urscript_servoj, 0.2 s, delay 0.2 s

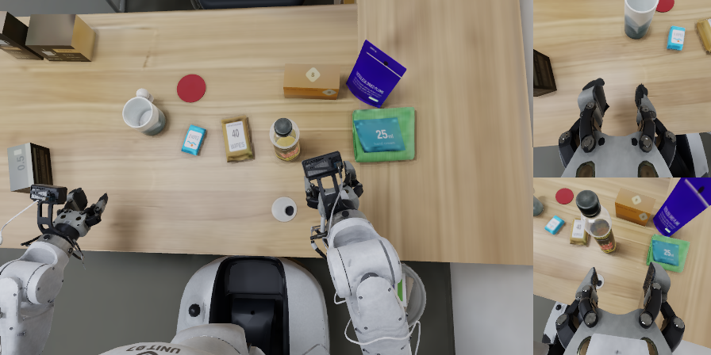R joints -91 -60 94 -133 -60 3 71, 419 -253 223, 73 18 -66, 27 -96 3, 84. L joints 114 -64 -100 -126 61 2 -44, 371 332 141, 76 -7 -64, -9 -100 0, 49. Camera 305 -200 936, 14 10 -98, 1 -99 -10
servoj([-1.5921, -1.0441, 1.6357, -2.3273, -1.0456, 0.0492, 1.2439]) # right
rq_move(77) # right
servoj([1.9973, -1.1086, -1.7514, -2.2041, 1.0560, 0.0349, -0.7649]) # left
rq_move(151) # left

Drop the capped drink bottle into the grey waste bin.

servoj([-1.3746, -1.0489, 1.4664, -2.2533, -1.0605, 0.1182, 1.3093]) # right
rq_move(76) # right
rq_move(148) # left
